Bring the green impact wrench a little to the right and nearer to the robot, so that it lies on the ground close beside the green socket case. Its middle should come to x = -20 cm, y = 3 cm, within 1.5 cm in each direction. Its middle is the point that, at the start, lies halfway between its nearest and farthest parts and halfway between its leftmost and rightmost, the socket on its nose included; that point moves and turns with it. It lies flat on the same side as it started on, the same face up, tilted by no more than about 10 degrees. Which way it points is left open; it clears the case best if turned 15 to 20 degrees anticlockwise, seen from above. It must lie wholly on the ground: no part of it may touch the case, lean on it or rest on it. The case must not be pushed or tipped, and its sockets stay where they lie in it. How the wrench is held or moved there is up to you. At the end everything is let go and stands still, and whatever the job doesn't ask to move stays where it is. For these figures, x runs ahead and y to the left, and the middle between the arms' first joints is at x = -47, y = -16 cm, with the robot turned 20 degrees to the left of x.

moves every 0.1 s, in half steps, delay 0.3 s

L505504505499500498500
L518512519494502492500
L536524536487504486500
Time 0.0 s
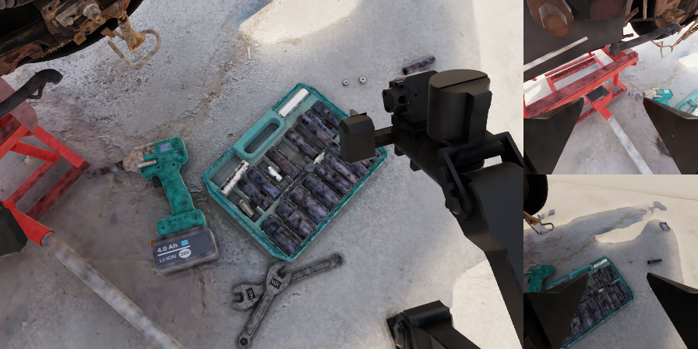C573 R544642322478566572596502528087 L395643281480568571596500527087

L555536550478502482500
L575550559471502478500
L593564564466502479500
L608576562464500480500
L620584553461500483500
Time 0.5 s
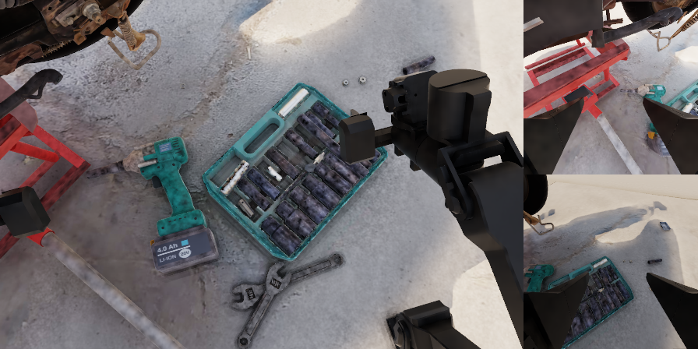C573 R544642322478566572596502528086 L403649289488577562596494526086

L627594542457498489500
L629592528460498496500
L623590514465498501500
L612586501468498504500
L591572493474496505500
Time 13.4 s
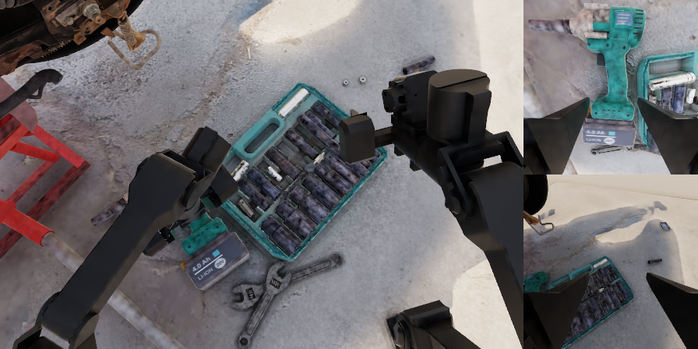C573 R544642322478566572596502528086 L465685288490599505578505562070

hold
hold
hold
hold
hold
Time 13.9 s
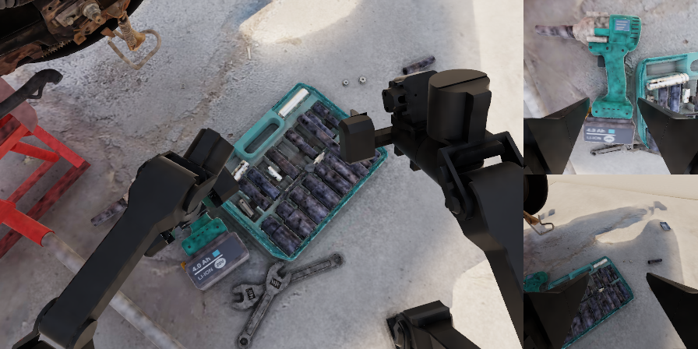C573 R544642322478566572596502528086 L465684288488599507578505562070

hold
hold
hold
hold
hold
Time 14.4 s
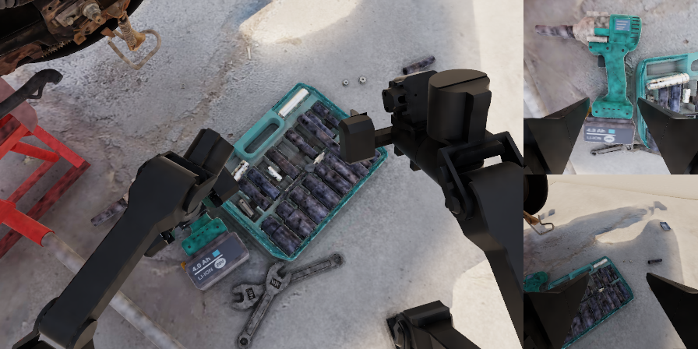C573 R544642322478566572596502528086 L465684288488599507578505562070

hold
hold
hold
hold
hold
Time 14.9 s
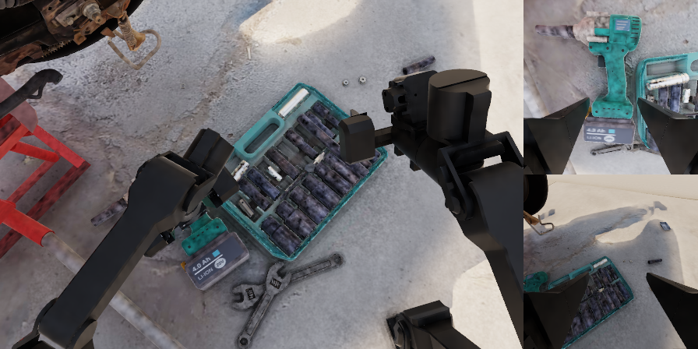C573 R544642322478566572596502528086 L465684288488599507578505562070

done
